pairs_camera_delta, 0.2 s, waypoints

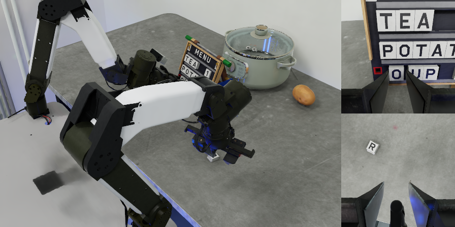R 122 108 902, 19 58 79, 82 35 -45, 37. L 34 -109 1238, 79 -2 62, 54 51 -67, 25. Camera 736, 0 -79 -61

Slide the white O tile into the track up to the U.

R: position x=+0 y=+0 z=+0 rotation rx=+0.0 ry=+0.0 rz=+0.1 | L: position x=-16 y=+1 z=-12 rotation rx=-0.4 ry=-0.6 rz=+0.2 grip=+1
